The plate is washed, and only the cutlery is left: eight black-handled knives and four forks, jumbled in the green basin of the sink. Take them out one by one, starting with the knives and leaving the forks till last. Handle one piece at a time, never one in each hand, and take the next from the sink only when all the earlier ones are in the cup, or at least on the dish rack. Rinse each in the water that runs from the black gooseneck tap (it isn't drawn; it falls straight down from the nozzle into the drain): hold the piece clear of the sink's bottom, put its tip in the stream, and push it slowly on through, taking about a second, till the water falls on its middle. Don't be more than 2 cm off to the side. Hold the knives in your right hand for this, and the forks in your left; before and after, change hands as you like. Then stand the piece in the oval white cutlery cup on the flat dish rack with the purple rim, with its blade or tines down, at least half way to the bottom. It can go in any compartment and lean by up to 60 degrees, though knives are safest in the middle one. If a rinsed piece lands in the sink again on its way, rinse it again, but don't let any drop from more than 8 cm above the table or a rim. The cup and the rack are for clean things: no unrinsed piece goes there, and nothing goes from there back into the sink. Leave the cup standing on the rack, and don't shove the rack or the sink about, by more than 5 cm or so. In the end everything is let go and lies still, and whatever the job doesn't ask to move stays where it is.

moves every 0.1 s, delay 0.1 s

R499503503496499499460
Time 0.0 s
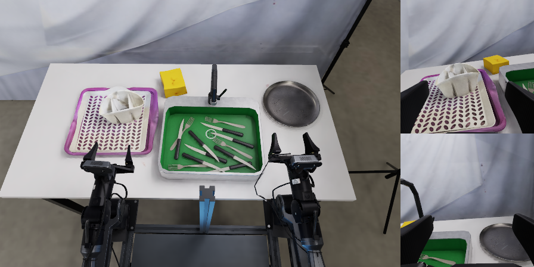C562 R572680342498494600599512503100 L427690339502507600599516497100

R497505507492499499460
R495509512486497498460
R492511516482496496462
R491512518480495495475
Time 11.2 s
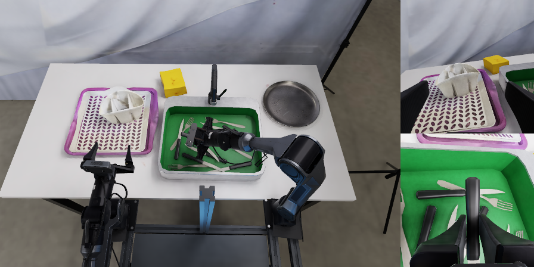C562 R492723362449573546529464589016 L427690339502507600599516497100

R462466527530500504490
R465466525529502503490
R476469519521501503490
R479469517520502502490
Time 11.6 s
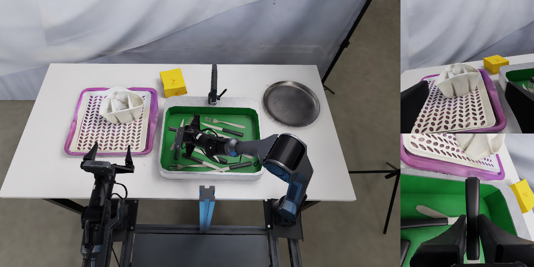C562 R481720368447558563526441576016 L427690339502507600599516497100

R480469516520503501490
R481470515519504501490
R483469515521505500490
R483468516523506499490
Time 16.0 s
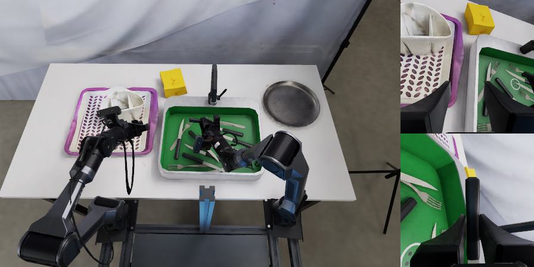C562 R503715378459524588526411537016 L445692360520571567594468506043

R493496504494509509490 L528492512486493486500
R480490505492512514490 L530491511486492485500
R472488503489514517490 L531490511486492486500
R471491501487513518490 L531491511486491486500
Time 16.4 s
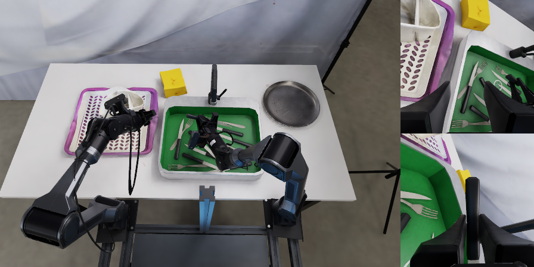C562 R497710379464522591543418537016 L454689365526577559588456519043

R473496498485512517490 L532492511486491487500
R473499497484511516490 L532493511486491487500
R474502495484510515490 L532497512487492489500
R474503493484509515490 L532501512488492490500
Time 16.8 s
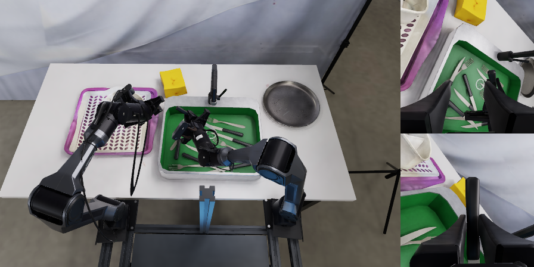C562 R488705379470526592563433540016 L462687369530580552579449533043

R484507494488506509490 L530508513490494492500
R492511496492503503490 L528514514492495493500
R498514497495500499490 L522518513495497496500
R499514498496499497490 L518517513498498497500
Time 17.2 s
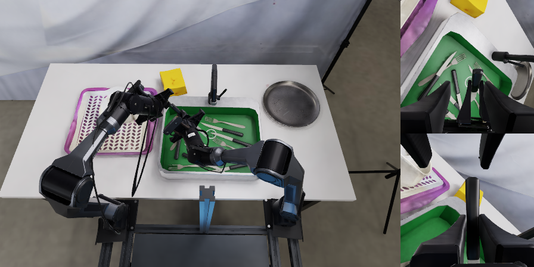C562 R482703377473531591574446541016 L470690374533582546573447543043

R499513498497499497490 L514514512
R499513498497499497490 L510509508
R500511499498499498490 L509508506
R500507499 L508508504
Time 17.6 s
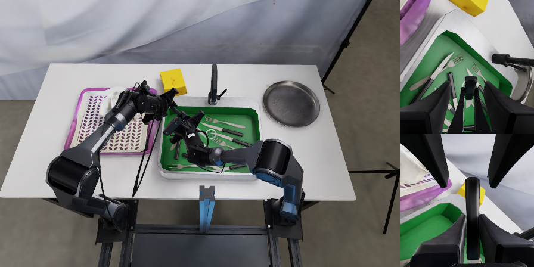C562 R482705377473534590573446542016 L473694378533582546572446544043

R500504499 L508510504
R501502499 L507510503
L507510503
L507510502
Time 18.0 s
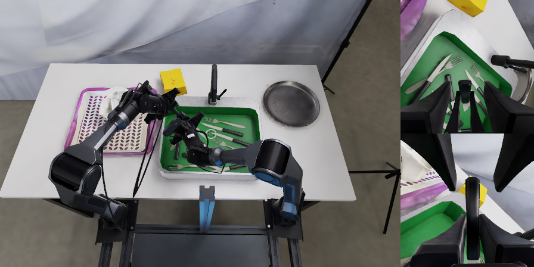C562 R482706376472534590572446543016 L475696379533582547571446544043

L507510502
L505508500
L504506499
L504505498
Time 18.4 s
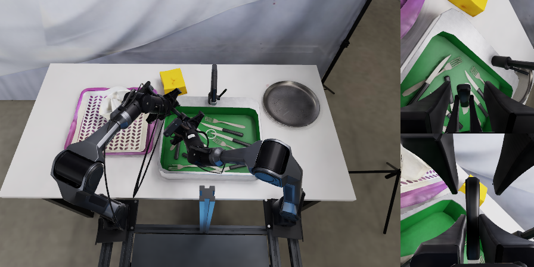C562 R482706376473535590572445543016 L476698381533582547571445545043

L504504498
L504504498
L503504498
L503504499
L502502499
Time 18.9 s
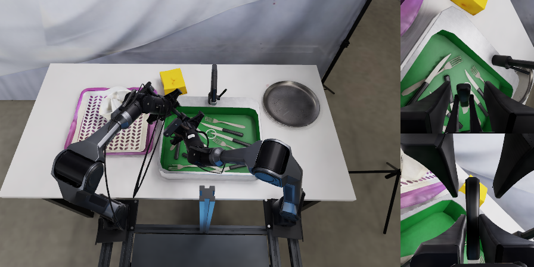C562 R482706376472535590572445543016 L476699380534582546571446545043

hold
hold
hold
hold
L500500500500500500460
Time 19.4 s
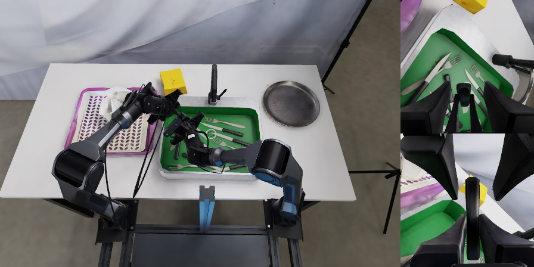C562 R482706376472535590572445543016 L477699380534582546571446545043

L500500500500500500460
L500500500500500500474
L500498500500501500485
L500499500500501500485
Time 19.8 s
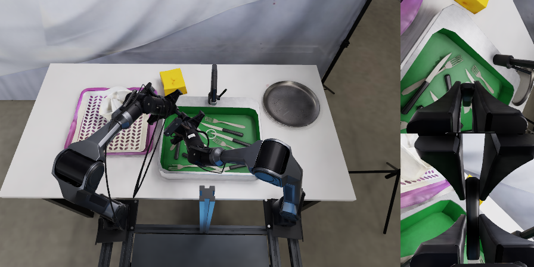C562 R483706377473534590572446542016 L476700380534582546571446545016

L500499500500501500485
hold
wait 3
R499500500500500500517
R499501500500500500517
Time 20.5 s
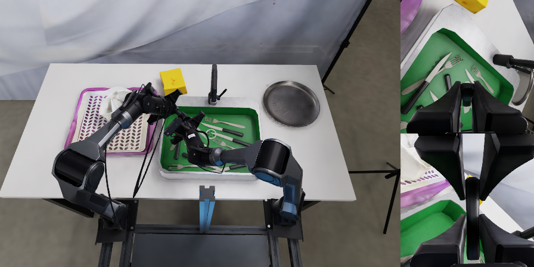C562 R482706377473534590572446542017 L476700380534582545571446545016

R499500500500500500513
hold
R502497494 L497493498
R504495487 L494486494
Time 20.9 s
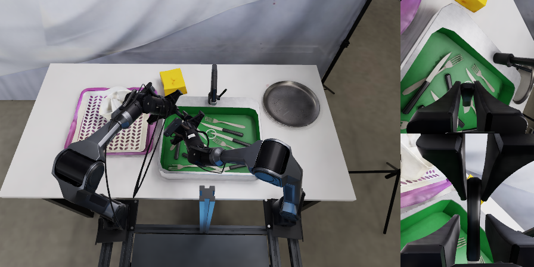C562 R482706376472535590572445543032 L477699380534583545572446544016

R508491476 L485478495501498501490
R514487470499501501500 L477472498502498502490
R512493473495498506500 L468472507504497505490
R509499478490494510500 L463475513505497507490
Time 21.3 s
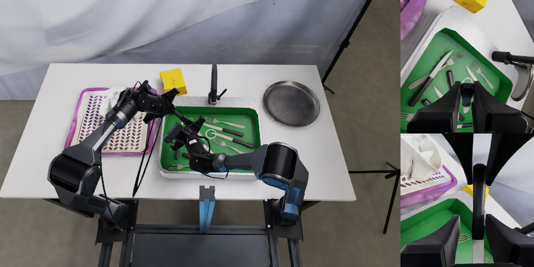C562 R483704368470535589571446546032 L473693378534583545572447544016

R503507486486492513500 L461480516505498508490
R499511492484490514500 L460483518505498509490
R499513498483491513500 L459484518505498509490
R500514499481491511500 L459485519505497509490
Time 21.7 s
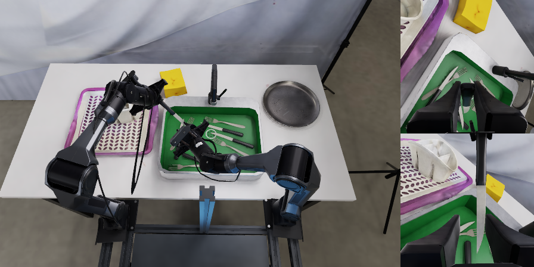C562 R483706363456543579571463560032 L462687383527583549575450544016

R501515499480492509500 L459487519504497509490
R503516499479493507500 L460489519503497509490
R506517498478494504500 L459490519503497509490
R508518498477495501500 L459490519503497509490
